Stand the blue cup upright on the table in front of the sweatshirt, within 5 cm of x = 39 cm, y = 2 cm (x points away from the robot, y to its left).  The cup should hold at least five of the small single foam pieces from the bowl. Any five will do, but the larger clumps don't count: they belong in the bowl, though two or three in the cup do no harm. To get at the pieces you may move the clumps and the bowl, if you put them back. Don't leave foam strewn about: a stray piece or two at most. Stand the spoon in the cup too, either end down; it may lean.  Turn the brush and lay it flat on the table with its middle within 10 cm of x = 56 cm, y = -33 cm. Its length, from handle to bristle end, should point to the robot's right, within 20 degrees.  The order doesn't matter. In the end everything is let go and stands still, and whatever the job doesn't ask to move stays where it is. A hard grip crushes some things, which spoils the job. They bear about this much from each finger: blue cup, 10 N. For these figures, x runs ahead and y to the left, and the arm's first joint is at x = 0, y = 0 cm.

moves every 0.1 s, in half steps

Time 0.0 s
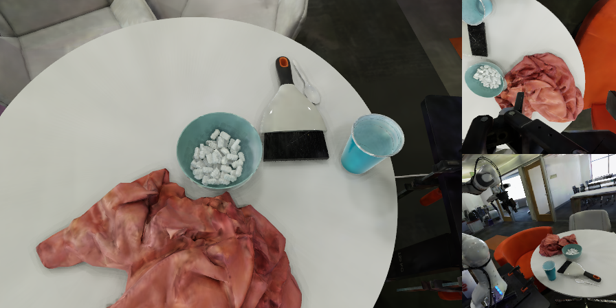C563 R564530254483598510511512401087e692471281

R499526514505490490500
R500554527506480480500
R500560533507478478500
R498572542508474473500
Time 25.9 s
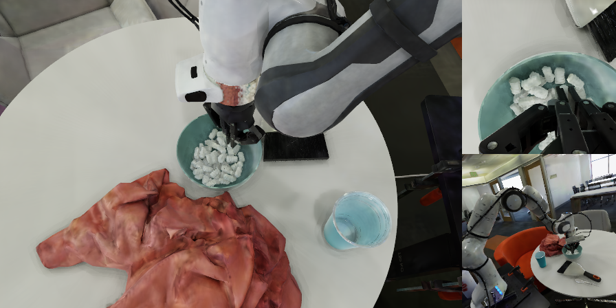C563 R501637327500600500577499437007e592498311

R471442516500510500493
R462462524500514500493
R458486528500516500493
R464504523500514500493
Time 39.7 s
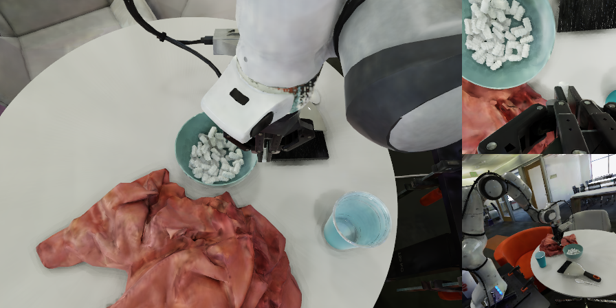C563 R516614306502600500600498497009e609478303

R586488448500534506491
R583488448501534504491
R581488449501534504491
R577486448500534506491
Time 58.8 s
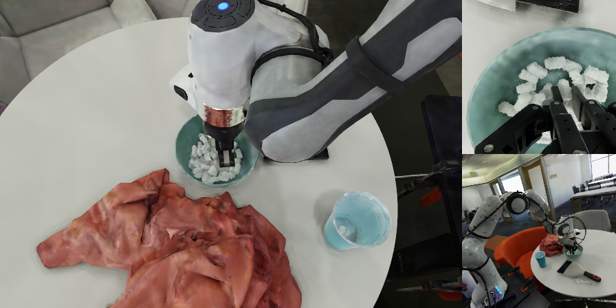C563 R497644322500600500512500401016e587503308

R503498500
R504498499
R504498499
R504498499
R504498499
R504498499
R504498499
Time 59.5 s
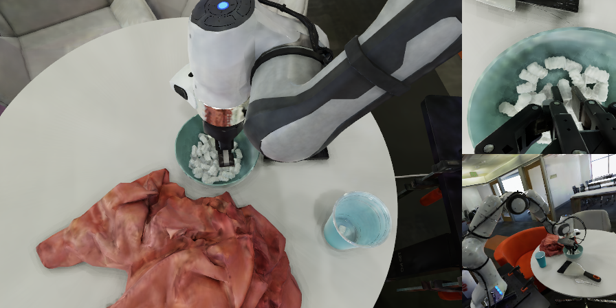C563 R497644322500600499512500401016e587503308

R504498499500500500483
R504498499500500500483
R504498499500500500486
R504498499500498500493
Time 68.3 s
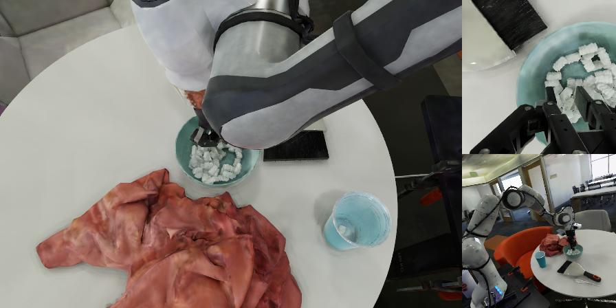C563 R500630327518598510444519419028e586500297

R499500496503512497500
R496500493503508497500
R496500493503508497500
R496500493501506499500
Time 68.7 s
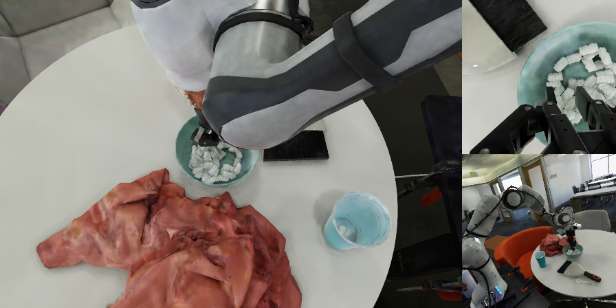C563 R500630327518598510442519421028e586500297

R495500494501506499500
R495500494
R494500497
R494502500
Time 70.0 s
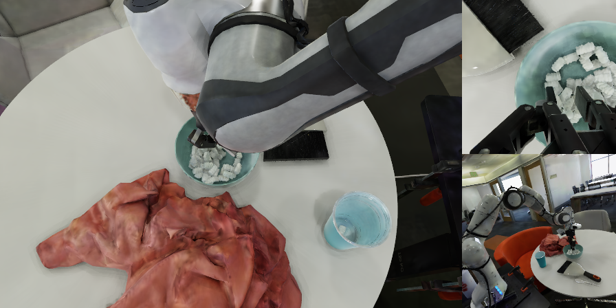C563 R499630326519598511440520422028e585501296

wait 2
R505528506499494493500
R510550510496488487500
R512566513496484484500
R509568516495482486500
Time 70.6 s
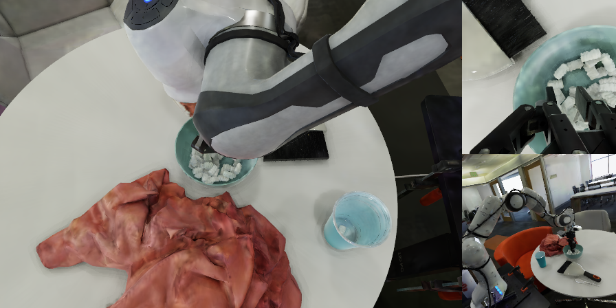C563 R501635326523597510443522421028e583504296

R505558517496484487500
R504544519498488491500
R502532517499490496500
R502524517499492499500
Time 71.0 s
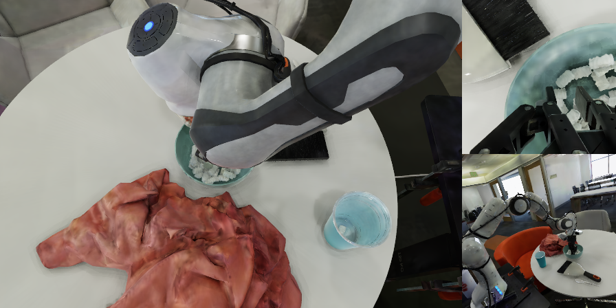C563 R502644327528596510448524418028e580511297

R502514514499494499500
R502514514500494500500
R502514514500494500500
R502516514499494501500
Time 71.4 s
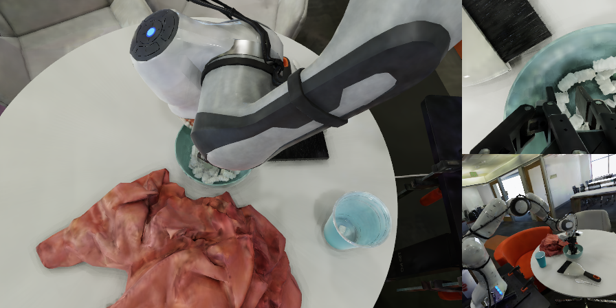C563 R503646327528595510448524418028e579512298

R502516514499494501500
R499516514500494503500
R498512513500494503500
R497508511500492503500
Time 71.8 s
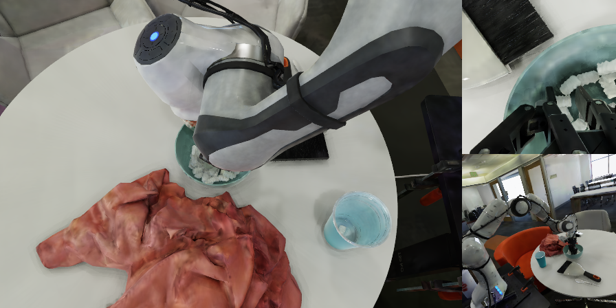C563 R504647328529595510448524418028e579513298

R497506511500494503500
R497504511500494503500
R497504511500494503500
R497504511500494503500
R498504510500494500500
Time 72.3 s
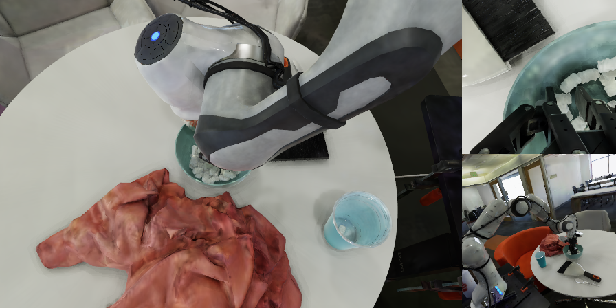C563 R503648328528596510449524418028e579513298

R501502507
hold
hold
hold
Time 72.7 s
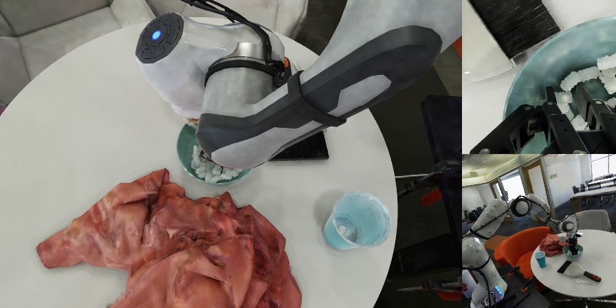C563 R503648329528595511450524417028e579513299

hold
hold
hold
hold
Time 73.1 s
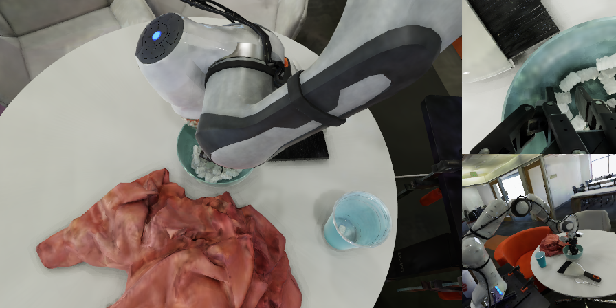C563 R503648329528596511450524417028e579513299

R500500500500500500472
R500500500500500500472
R500500500500500500475
R500500500500500500481
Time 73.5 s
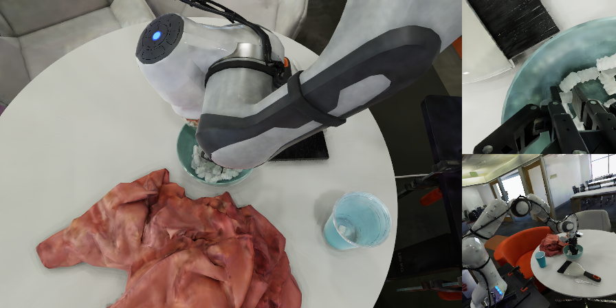C563 R503648329528595511450524417019e579513299

R500500500500500500481
R500500500500500500481
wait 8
R493480498
R487460495
R478416491
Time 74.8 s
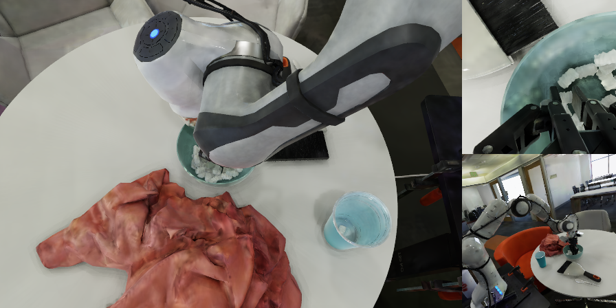C563 R502647329527596511450523417019e579513299

R474378483
R494350470499506501490
R517338457498512504490
R559352437498520510490
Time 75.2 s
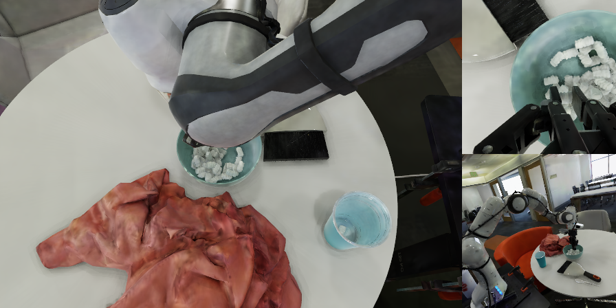C563 R497629327525596510448522417019e583505298

R598372420498530513490
R596414430497526508490
R603442429498524510490
R603462432497524511490
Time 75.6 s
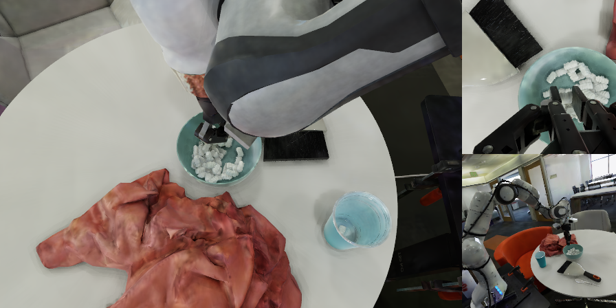C563 R505617319521597507440519422019e593490294

R608470428498526513490
R590474441498522510490
R590476438498522510490
R593478436497522511490
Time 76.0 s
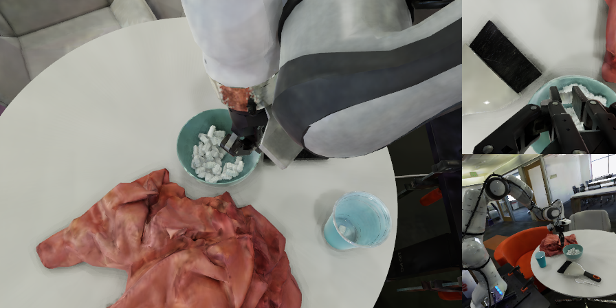C563 R514615313518598506435516426019e600482292

R600484429495524513490
R584484441497520511490
R589484440498522510490
R590482438498524513490
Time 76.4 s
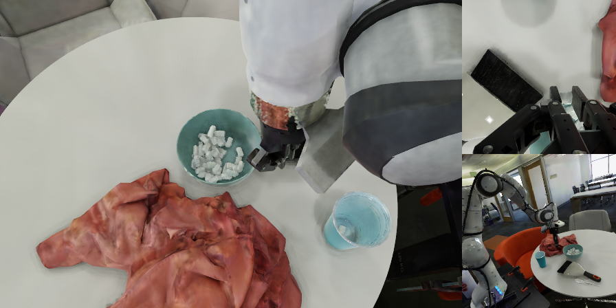C563 R524615305514599504428512431019e608476290

R599484430498526513490
R583484442497520511490
R587484441497522511490
R589484440497524511490
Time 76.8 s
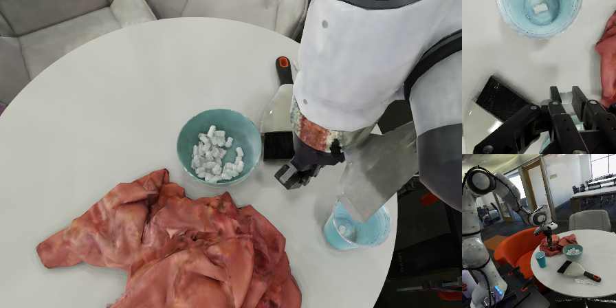C563 R533615298509600502423509436019e615471288

R592484437497524511490
R580484445497522511490
R574484451497520511490
R567484457498520510490
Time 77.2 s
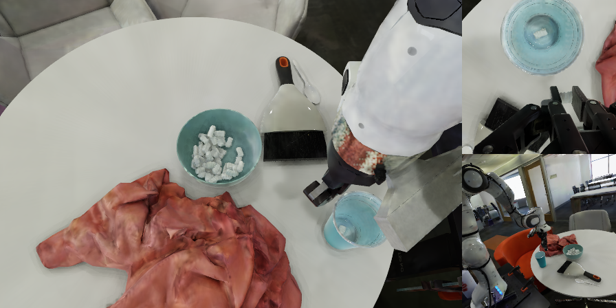C563 R542615291505600502419505442019e622468286

R562486461497518508490
R557486464497516508490
R551486469497516508490
R545488472497514506490
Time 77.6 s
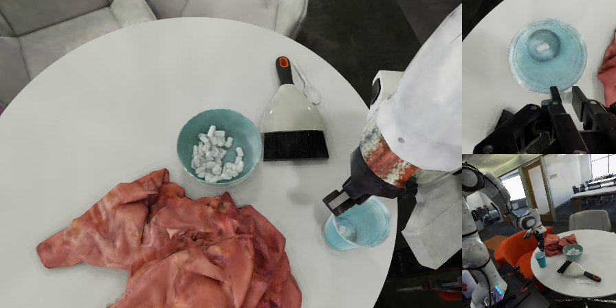C563 R547615288503600501417503444019e627466285

R542488475497514506490
R538488476497514506490
R536490475497514506490
R536490475497512506490
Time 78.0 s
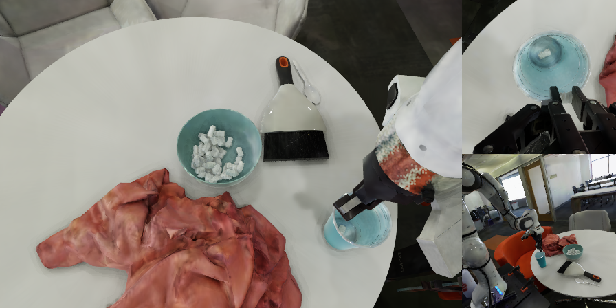C563 R550615286502600501415502447019e629465284

R532490479498512504490
R528490483497510503490
R523488487497510503490
R519490488497510503490
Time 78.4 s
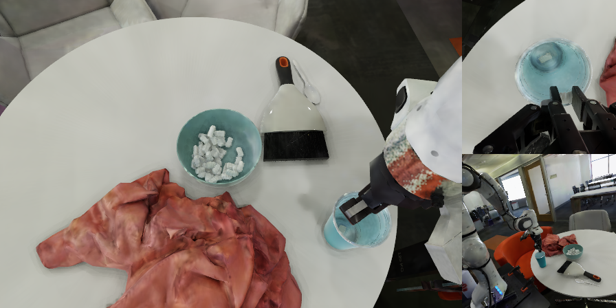C563 R551615285501600501415501447019e631465284

R519490488497508503490
R519490488497508503490
R516490491497508503490
R512492495
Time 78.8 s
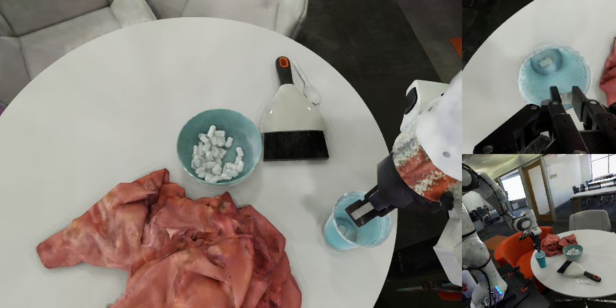C563 R553614283500600499413500450019e633464284

R507494499
R503498503
R498502504
R497504503
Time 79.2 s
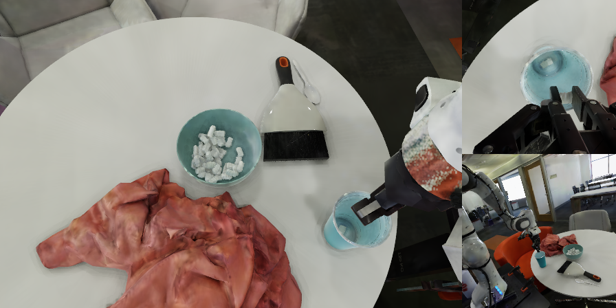C563 R554613284500600499413499451019e635464284

R496504501
R497504500
R497504500
R497504500
R497504500
R497504500
R497504500
R499516501
R500526500
R500552500
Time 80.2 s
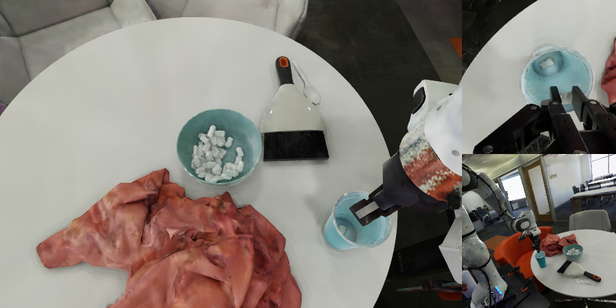C563 R554615283499600499413499451019e632464284

R500574500
R503580500
R503578500
R501558501
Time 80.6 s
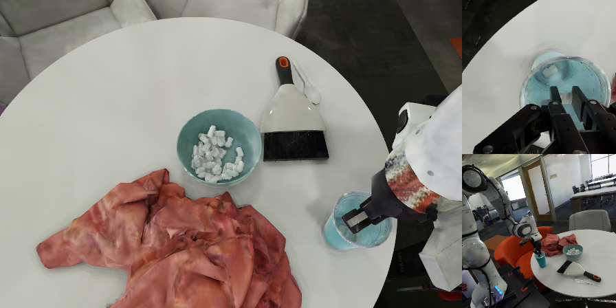C563 R555625283500600499413499451019e623468284

R497538503
R491518502503498500514
R491508502503498500509
R493500501503498500509
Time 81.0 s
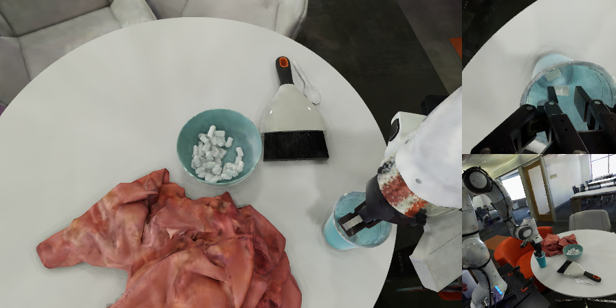C563 R555629283500600499413500451027e618469284

R493498501
R491454502
R491410505
R472404523502504496500
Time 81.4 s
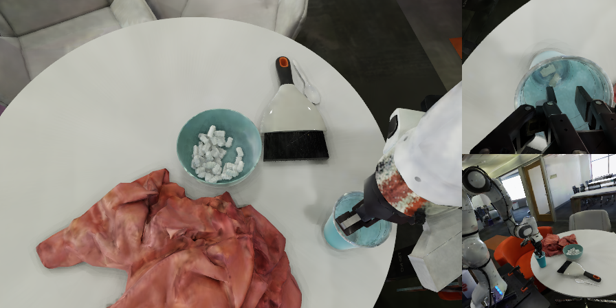C563 R553625284500600499413500451028e620469284

R455408539505510493500
R447430549505512490500
R440458558506514489491
R435480563505512487491
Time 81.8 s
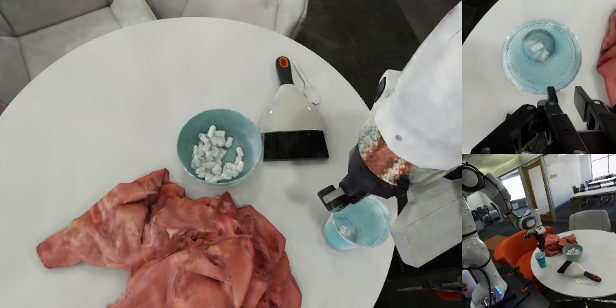C563 R545615289502600501410502456022e625467285

R429494568505512487494
R425504569506512486500
R421508570506512486500
R418510568506512486500
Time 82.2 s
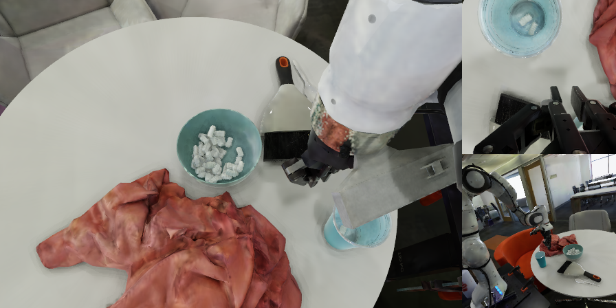C563 R534614298506600502408506461018e618470286

R418508568505512485500
R417508569505512485500
R417506569503512486500
R415508567503512486500
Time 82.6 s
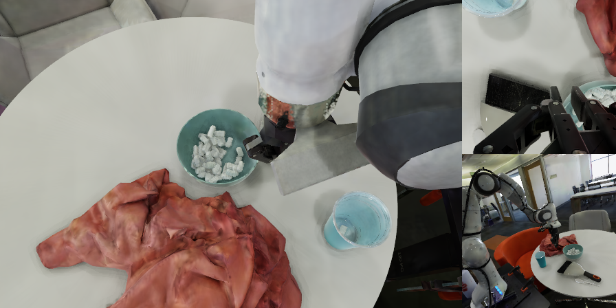C563 R524614306510599504407511466018e609475288

R415508567503512486500
R415510565502512487500
R418522562502514487500
R421534559501514486500
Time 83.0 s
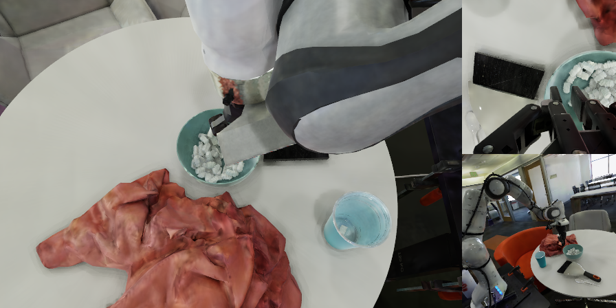C563 R512615315515599505406516471018e599482290

R429542552501514486500
R443538539499512490500
R459542527498510491500
R472540517498510491500
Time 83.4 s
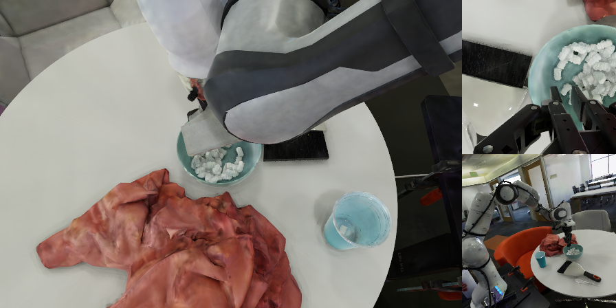C563 R503622322520598507405521476018e590493292

R482536513496508493500
R487532512496508493500
R488526511496508496500
R493520510496508496500
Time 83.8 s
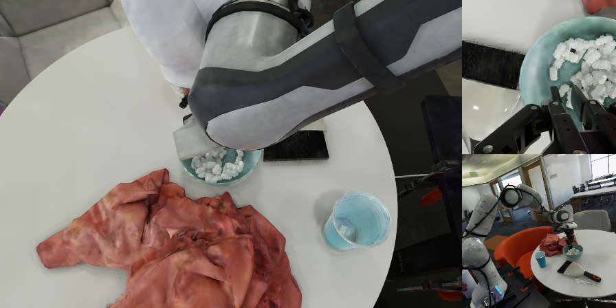C563 R501627323521597507405522478018e586498293

R494516508496506496500
R495514507496506496500
R495514507496506496500
R495512507496506496500
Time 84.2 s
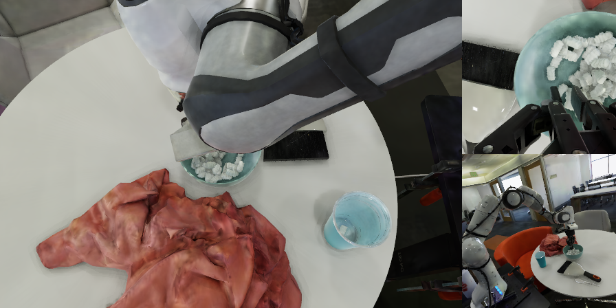C563 R500630324522597507405523479018e584501293

R500508506494506497500
R501504504494506497500
R503498503494506497500
R501496501494504497500
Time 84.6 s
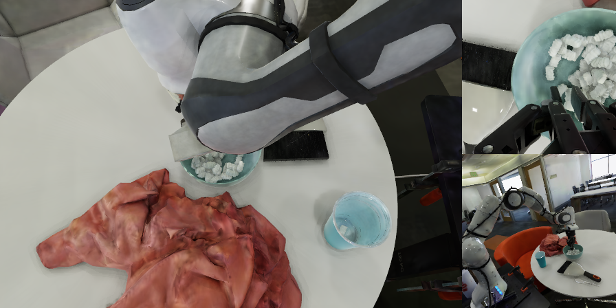C563 R500631325522597507405523479018e584502294

R501496501494504497500
R503496500494504497500
R503498500494504497500
hold
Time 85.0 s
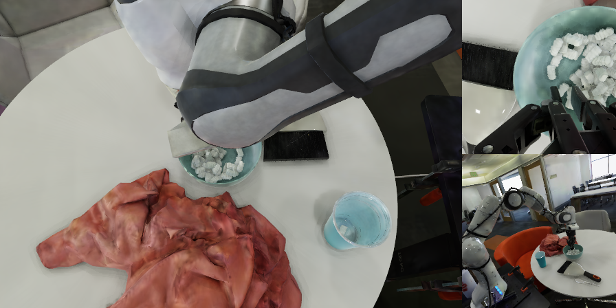C563 R500630325523597506405524481018e583502294

hold
hold
hold
hold
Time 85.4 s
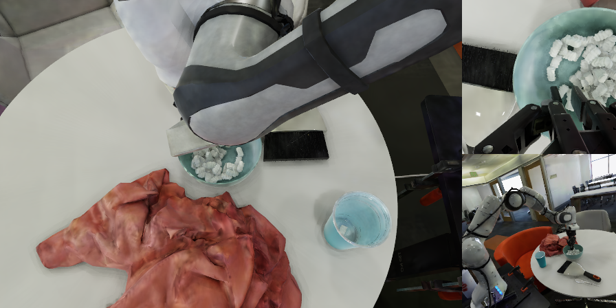C563 R500630325524597504405524481018e583503295

hold
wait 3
R510522505506494503500
R518546508510492507500
R515544508510492507500
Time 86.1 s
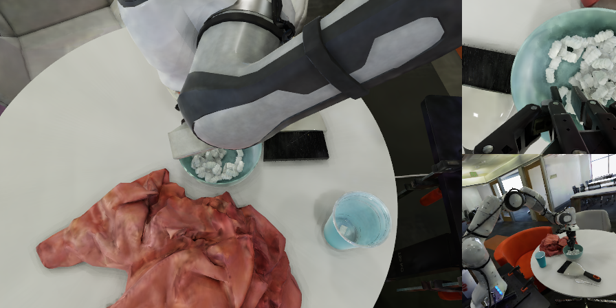C563 R500633325523597505405523481018e583503295

R522552509512490508500
R522548509514488506500
R522544509515488508500
R518530508514490506500
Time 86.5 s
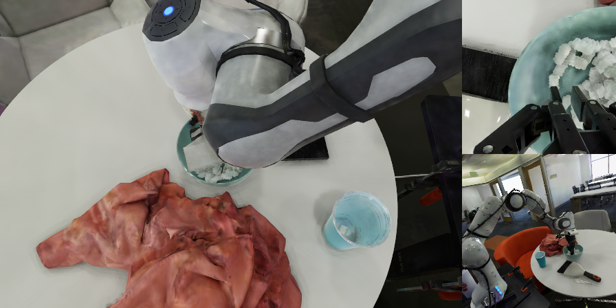C563 R503641325520598508405521477018e582505294

R515526508513494505500
R512520510510496505500
R510520510508498503500
R508516512508498503500
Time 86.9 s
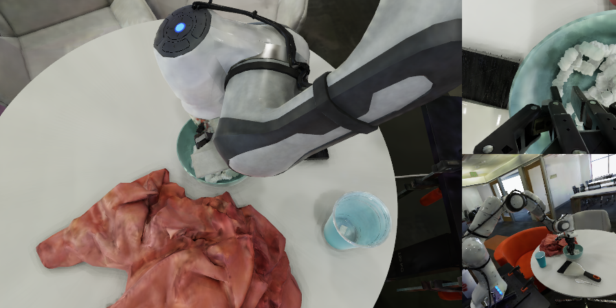C563 R504644325519598509405521476018e582506294

R508516512508498503500
R507516510508498503500
R507516510508498503500
R507516510508498503500
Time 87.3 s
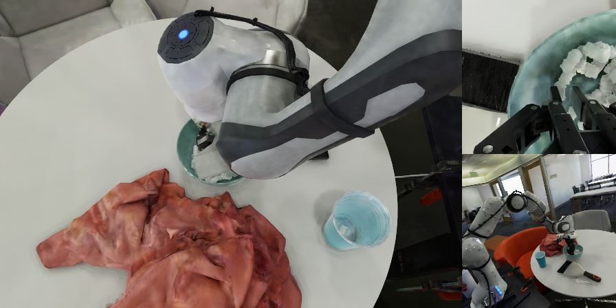C563 R505647326519598510405521476018e581507294

R507514510508498503500
R505510509508498503500
R505504509507498502500
R504502507507498502500
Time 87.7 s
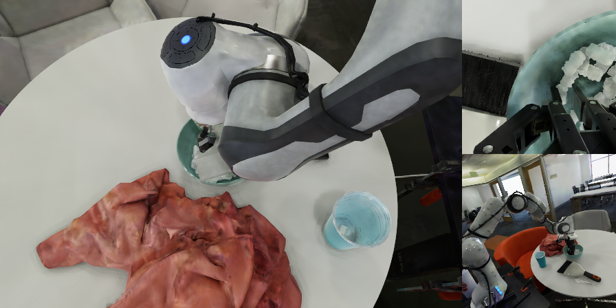C563 R505648326519598510405521476018e581508294

R502500509508498503500
R503500506507498502500
R504500502
R506498500
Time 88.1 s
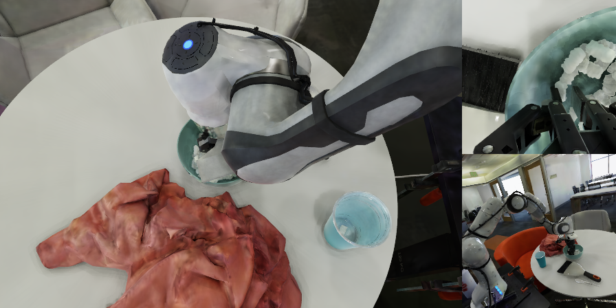C563 R505648327518597513405521476018e581508293

R506498500
R506498500
R506498500
R506498500
R506498500
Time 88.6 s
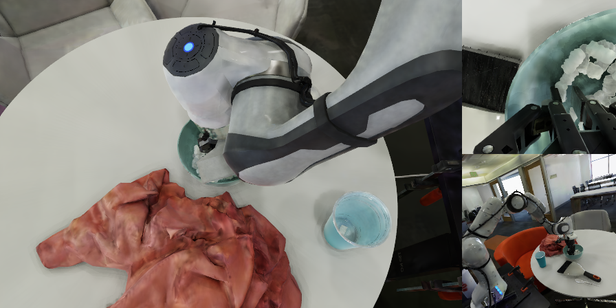C563 R505648327518597514405521476018e581507293

hold
hold
hold
hold
